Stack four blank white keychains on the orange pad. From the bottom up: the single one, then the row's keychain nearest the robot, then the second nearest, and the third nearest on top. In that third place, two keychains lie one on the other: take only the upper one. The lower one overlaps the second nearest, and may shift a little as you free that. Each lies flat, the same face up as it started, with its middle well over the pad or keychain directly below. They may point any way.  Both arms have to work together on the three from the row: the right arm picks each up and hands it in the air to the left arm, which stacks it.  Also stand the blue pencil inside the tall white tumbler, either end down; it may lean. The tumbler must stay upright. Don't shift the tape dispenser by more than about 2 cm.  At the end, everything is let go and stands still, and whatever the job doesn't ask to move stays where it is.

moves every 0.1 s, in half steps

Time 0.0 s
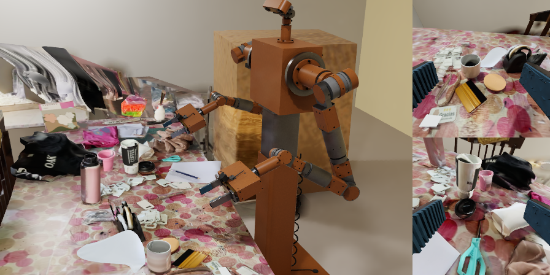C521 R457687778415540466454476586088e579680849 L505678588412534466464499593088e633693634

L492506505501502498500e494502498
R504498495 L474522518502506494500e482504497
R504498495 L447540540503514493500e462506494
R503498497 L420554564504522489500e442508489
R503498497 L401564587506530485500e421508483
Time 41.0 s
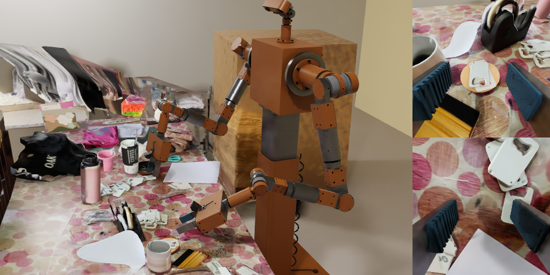C521 R445717723478596486458504591058e519681770 L483704590413549507508501600057e620689606

R499546583508540501500e540522519
R503528548504522500500e522512510
R502510518502508501500e509504505
hold
hold
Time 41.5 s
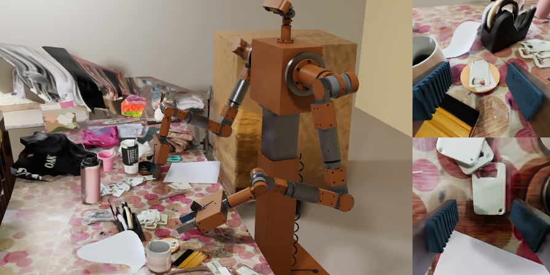C521 R445722732476597492472501596058e524684773 L483704590413549507508501600057e620689606

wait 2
R496502500
R493504502
R493504502500498500500
R493504502
R495504502
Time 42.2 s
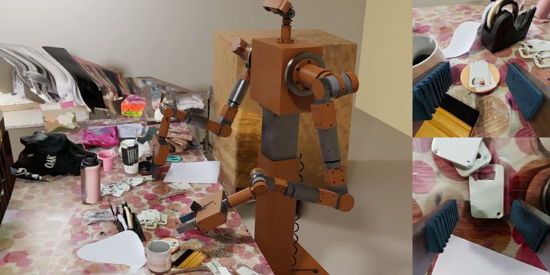C521 R444723732475597492472501596058e523684774 L483704590413549507508501600057e620689606

R495504502
R494504500
R494504500500498500500
R493504502
R493504502
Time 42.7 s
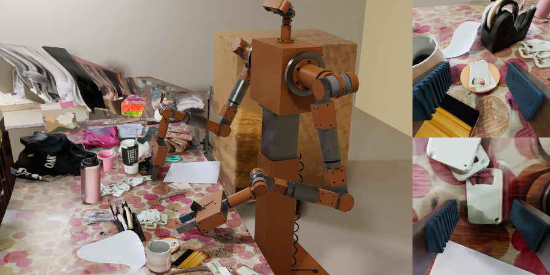C521 R442724733475597492471501596058e522684774 L483704590413549507508501600057e620689606

R497504501
R500506500
R500508500
R500506500
R500504500
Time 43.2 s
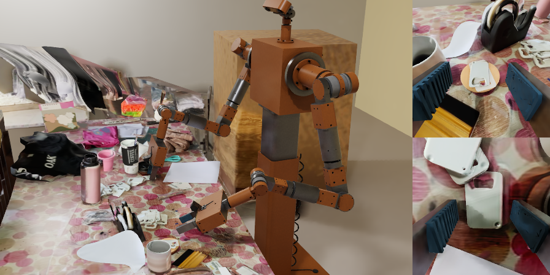C521 R441725732475596492471501596058e522684774 L483704590413549507508501600057e620689606

R500506500
R500504500
R500506500
R500506500
R500500500
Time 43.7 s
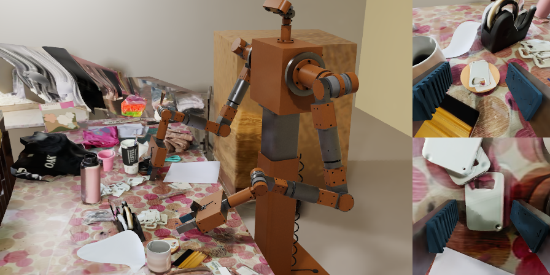C521 R441726732475596492470500595058e522684774 L483704590413549507508501600057e620689606

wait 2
R502498501
R502496501
hold
R502502501500500500495
R500504500500500500495
R500504500500500500495
R500500500500500500495
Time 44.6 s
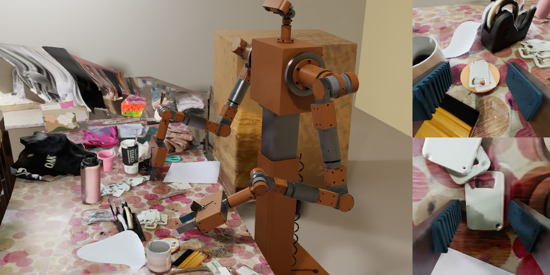C521 R441726732475596491470501596051e522684774 L483704590413549507508501600057e620689606

R502500501500500500495
R500500500500500500495
R500500500500500500495
R500500500500500500495
R500500500500500500495
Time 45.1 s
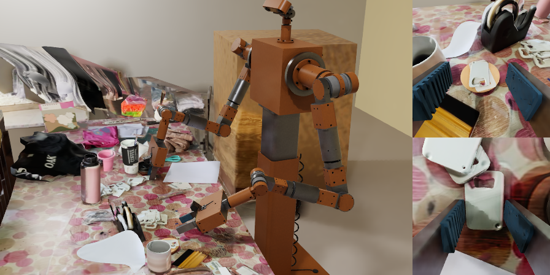C521 R441726732475596491470501596042e523684774 L483704590413549507508501600057e620689606

R500500500500500500495
R500502500500500500495
R500500500500500500495
R506496502500500500495
R509494504500500500508
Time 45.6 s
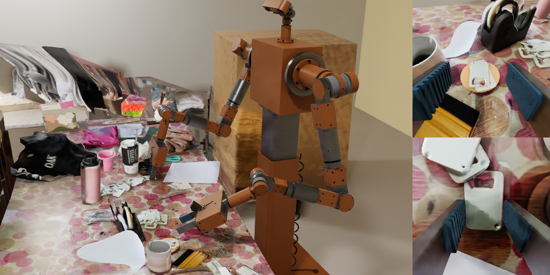C521 R442726733474596491471501596040e523684775 L483704590413549507508501600057e620689606

R518494504
R525494507
R515498506
R510484497500492500500 L497490514501508498500
R512466490500486500500 L496480528499518497500
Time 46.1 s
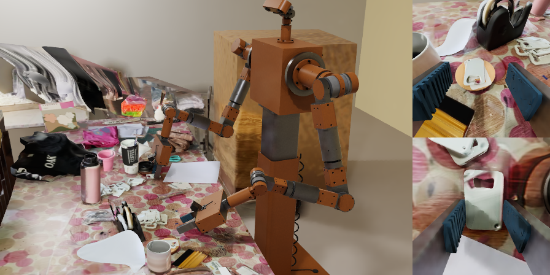C521 R447724734476597491468501595040e525685775 L483705593415551511513499599057e620687603

R516448474497476501500 L495466547496528499500
R524434460495468502500 L494456562494534498500
R524432453494466504500 L490452565494534498500
R525436450496464505500 L490452565495534496500
R526438448497464503500 L490452565497534497500
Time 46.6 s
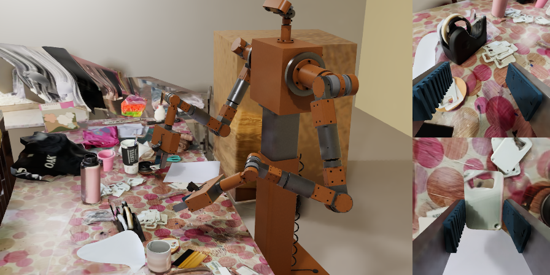C521 R452709724477596481444503583040e522684773 L482695608422554533540501592057e614680588

R525440445497466503500 L489450562496534499500
R526438443495466502500 L490452565494536498500
R526440443495464502500 L489452564494534498500
R526440442496464505500 L490450565496534499500
R526440442496464505500 L490450565496534499500
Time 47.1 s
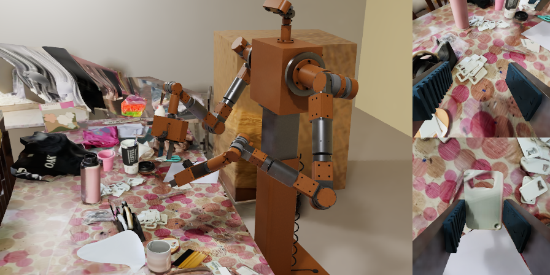C521 R460691708484594470417504556040e514677765 L480680628441557556570502571057e595669576

R526442443495464502500 L490450565496534499500
R526442443495466502500 L489448564496534499500
R527442440497466503500 L488450566496536499500
R528442438497464503500 L488450566496536499500
R527442440495464502500 L489448564496534499500
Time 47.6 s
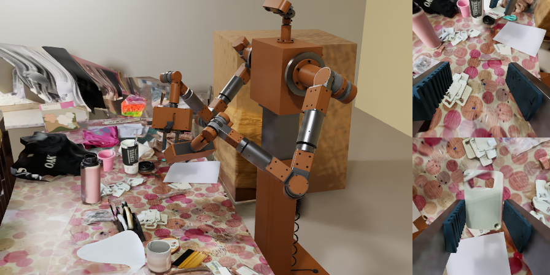C521 R468676692493592462403503525040e508667755 L478668646464561571590502544057e572658575

R527442440495464502500 L489448569497534497500
R526444442497464503500 L490450567496534499500
R527444440496464505500 L490448567496534499500
R523454451497470503500 L491458557496528499500
R517464461497476501500 L492466544498524499500
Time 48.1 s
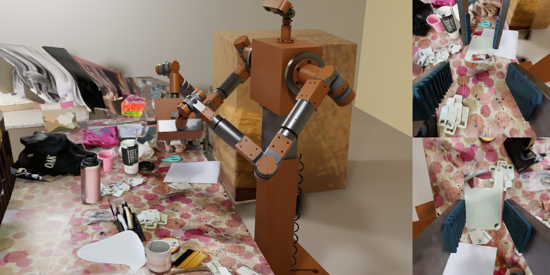C521 R474662677504591458400501494040e503656746 L476657663488564576599500515057e551646582

R508480478497486501500 L495480524500514500500
R502494494 L498496506
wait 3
L500502504
L499504508
L499506508
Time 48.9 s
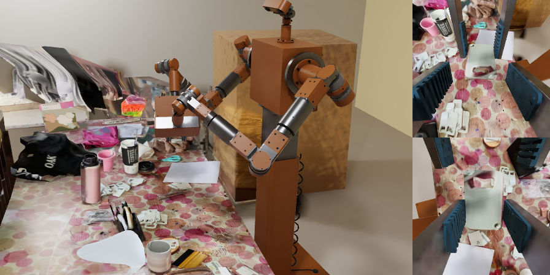C521 R475660675505591458401501489040e502654745 L476656665491564576599500511057e547644584

L500504506
L500504506
L500504506
L502506507
L501506509
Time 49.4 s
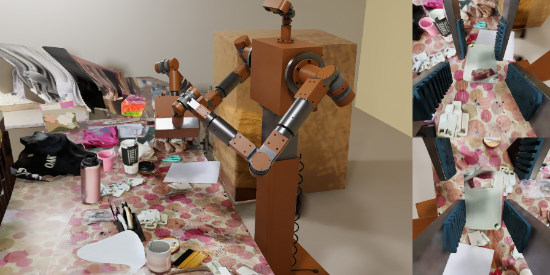C521 R475660675505591458401501489040e502654745 L476657667491564576599500511057e547645585

L499504508
L500504506
L500506506
L500506506
L500502504500500500495
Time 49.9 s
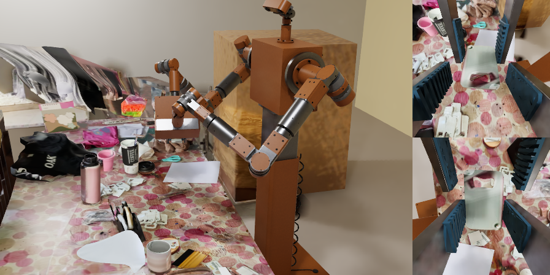C521 R475660675505591458401501489040e502654745 L476659669491564576599500511056e547646586

L499502502500500500495
L499502502500500500492
L500500500500500500492
L500500500500500500492
L500500500500500500492
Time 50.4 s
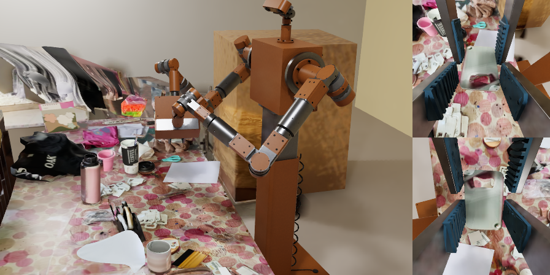C521 R475660675505591458401501489040e502654745 L476659669492564576599500511042e547646587

L500500500500500500492
L500500500500500500492
L500500500500500500492
L500500500500500500495
R500500500500500500523 L500500500500500500495
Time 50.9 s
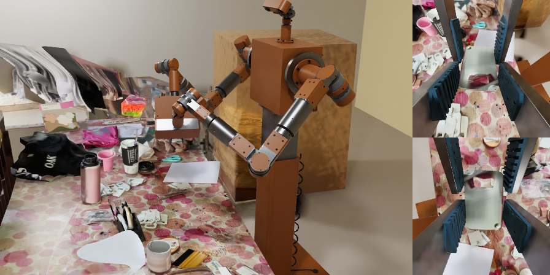C521 R475660675505591458401501489044e502654745 L476659669492564576599500511039e547646587

R500500500500500500523 L500500500500500500506
R500500500500500500515
hold
hold
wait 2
R497478518
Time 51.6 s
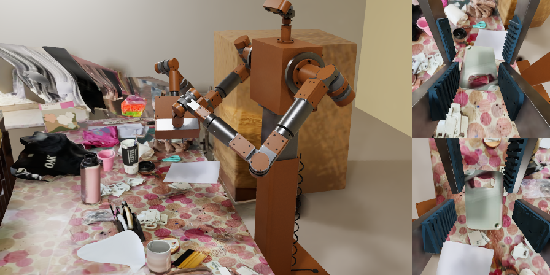C521 R475660675505591458401501489063e502654745 L476659669492564576599500511039e547646587

R495454537
R496468522
R498490506
hold
hold
L496502500502496501500e503506503
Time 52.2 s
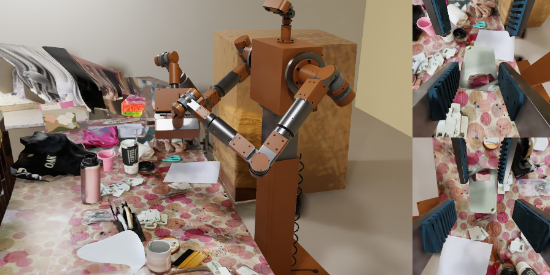C521 R475654680505590457401500489063e499651745 L475659669491564576599500512039e548648587

L482508496506488502500e514528509
L466516487511476504500e529554520
L454526474515462506500e549578529
L452538452517452506500e567592538
L452550424519444507500e583600546
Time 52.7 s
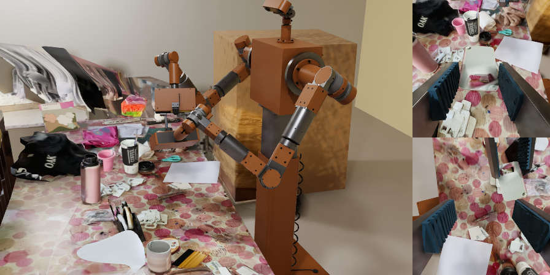C521 R475654680505590457401500488063e499651745 L464665660462554575590503544039e560664594

L460562395519436505500e598602556
L479576364516430502500e611596563
L506586338513426501500e620586567
L535594323507426498500e626572569
L565596323502432494500e621556565
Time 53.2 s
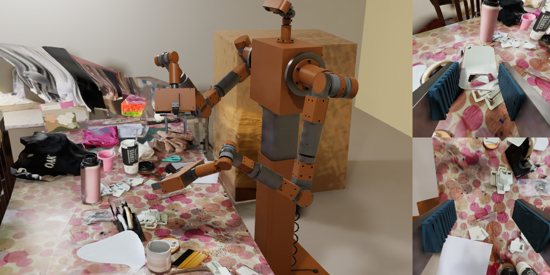C521 R475654680505590457401500488063e499651745 L463685619420546539543498590039e589686610

L584586335498440493500e610540561
L590574363497450492500e594528551
L579554397496462494500e573516538
L550532442497478497500e545508523
L520514482499494497500e515502510
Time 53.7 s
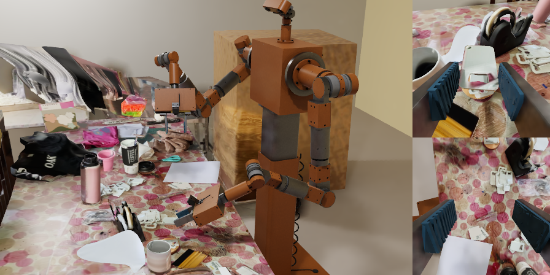C521 R475654680505590457401500488063e499651745 L481699590414550507509500600039e608692620

L503500497
hold
hold
hold
L489524500e500502506
L468578499e496502511
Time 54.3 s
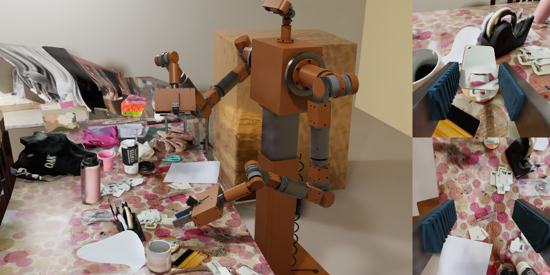C521 R475654680505590457401500488063e499651745 L478702589413549507509501600040e608692621

L462618498e494502511
L474604501e496502509
L494544500e499500504
L502510501
hold
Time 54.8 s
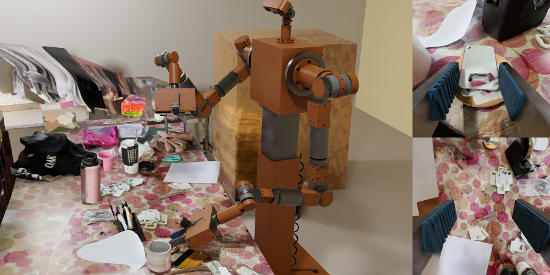C521 R475654680505590457401500488063e499651745 L475720590414551507509500600040e607693622

hold
hold
L500500500500500500517
L498500499500500500517
L500500500500500500510
hold
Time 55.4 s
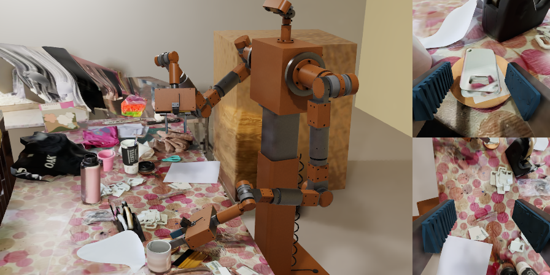C521 R475654680505590457401500488063e499651745 L475719589414550507509500600056e607693622

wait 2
L511470500
L522440498
L538432495
L549436495
L529466496
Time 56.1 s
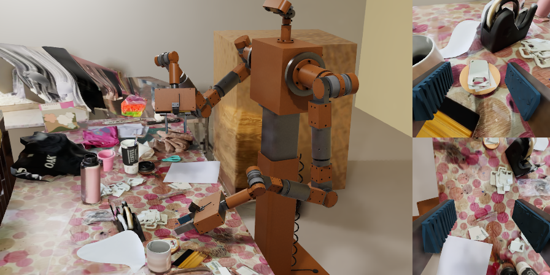C521 R475654680505590457401500488063e499651745 L482704589414550508509501600056e611693621

L507492498
hold
hold
R494504500500504500500e502502501
R482516497500516496500e506508502
R467532498500532494500e511516506
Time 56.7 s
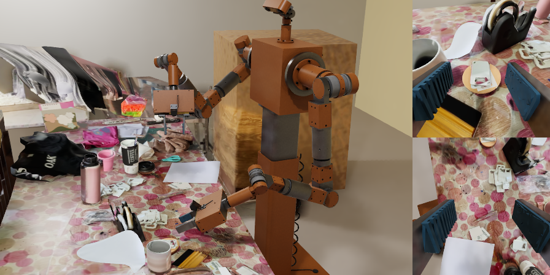C521 R472656680503590457400502497063e500653745 L483703589413549507509501600056e611693621

R451546501501546492500e516524508
R438562505502556490500e522528510
R429578514502566488500e527534512
R424590527502572488500e530538516
R421600541504574491500e534540517
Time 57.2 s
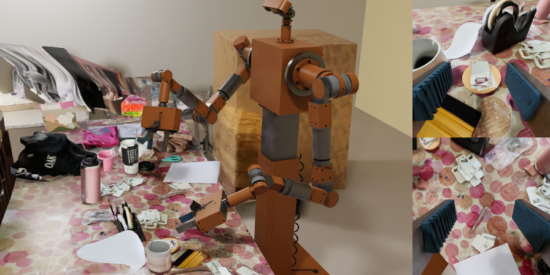C521 R453676683486591462417510555063e507661748 L483703589413549507509501600056e611693621

R420610558505576493500e538540519
R427612569506576496500e540538519
R435612580506572500500e540536519
R444608586507566503500e542534520
R457598586507560505500e536528518
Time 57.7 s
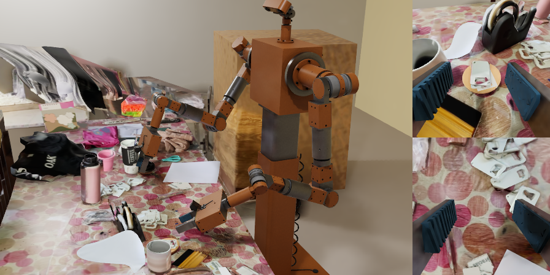C521 R434705703466593484472507596063e517670753 L483703589413549507509501600056e611693621

R466588583506552507500e536526518
R477574577506542507500e531522514
R484558565506534507500e525516512
R491542548504524506500e518512509
R495522526503512503500e511506506
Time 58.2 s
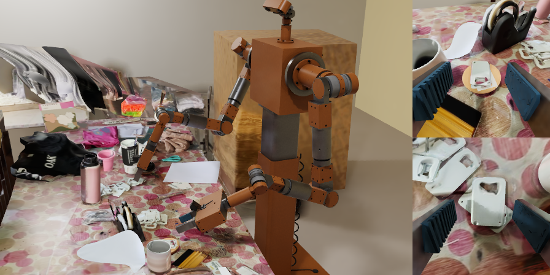C521 R428720720458591501504501600063e524675757 L483703589413549507509501600056e611693621

R499510508e502502501
hold
hold
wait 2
R500502500500502500500
R502506501500504500500
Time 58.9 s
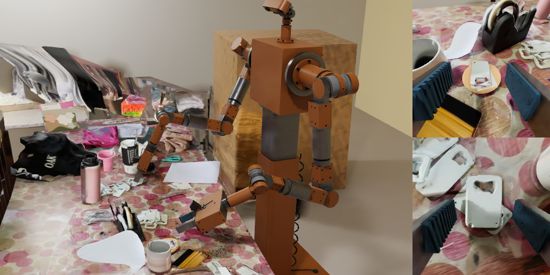C521 R428722721458591502507501600063e524676757 L483703589413549507509501600056e611693621

R502508501500504500500
R503506499500504500500
R501504498
R501506498
R500508500
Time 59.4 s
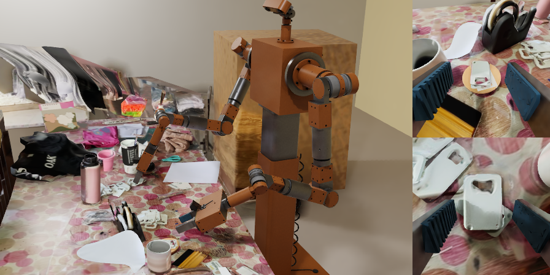C521 R428723721458590503509501600063e524676757 L483703589413549507509501600056e611693621

R500508500
R500506500
R502506501
R500506500
R500504500
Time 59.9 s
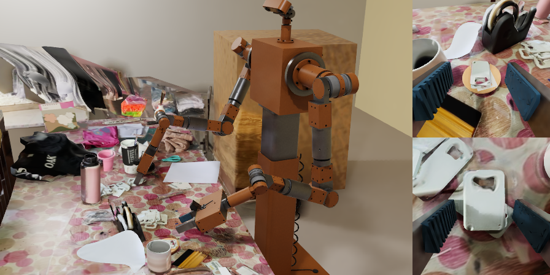C521 R428725721458590503509501600063e525676757 L483703589413549507509501600056e611693621

R500504500
R500506500
R500500500
R500500500
hold
R500500500
R502498501
R502496501
hold
R502502501500500500495
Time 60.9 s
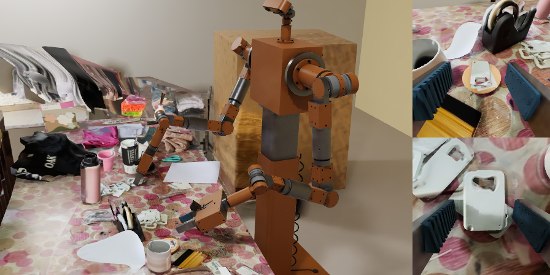C521 R428725720457590503509501600063e525676757 L483703589413549507509501600056e611693621

R502504501500500500495
R500504500500500500495
R500502500500500500495
R500500500500500500495
R500500500500500500495
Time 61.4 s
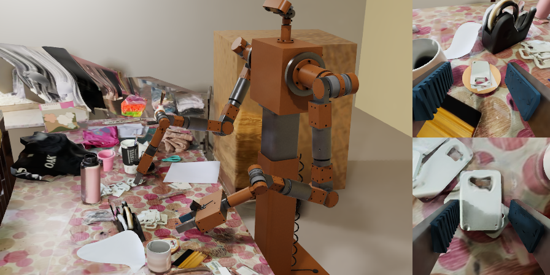C521 R428725721457590503509501600053e525676757 L483703589413549507509501600056e611693621

R503500499500500500495
R502500501500500500495
R500502500500500500495
R500502500500500500495
R500500500500500500495
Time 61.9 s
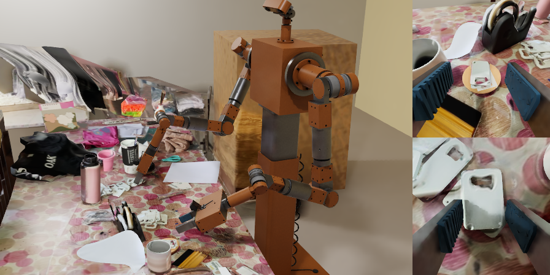C521 R428725721457590503509501600046e525676757 L483703589413549507509501600056e611693621

R500500500500500500495
R503502499501500498495
R506488496501500498508 L499492513500506500509
R509474493 L498484523498514499509
R516460485497484501500 L495474537496522499500
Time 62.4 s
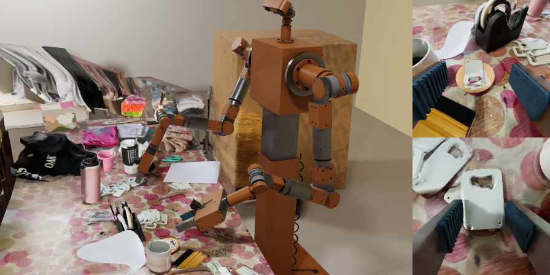C521 R430722720458591502507501600046e525676757 L483703593415551514516500599064e611692618

R524448475497468503500 L494466549497526497500
R530448473496466505500 L494464551497526497500
R532450472497466503500 L494462551496528499500
R530452471497464503500 L494464551496528499500
R530452471497464503500 L492462550496528499500
